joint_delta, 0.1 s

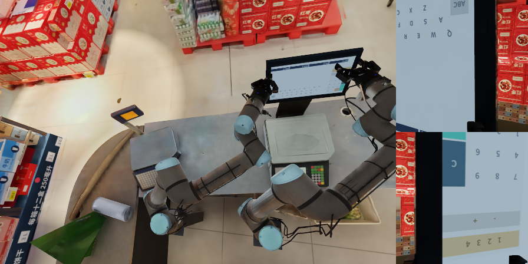R joints 42 -61 61 -146 -24 -26, 777 -613 559, 91 36 -23, -34 93 10, 88. L joints 34 -52 50 -165 -58 -17, 724 -295 559, 90 -39 -20, 36 92 -16, 0. Camera 144 -199 1398, 33 25 -91, 9 -97 -24

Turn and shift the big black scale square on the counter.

R499497503501500498499 L498499500505505500500
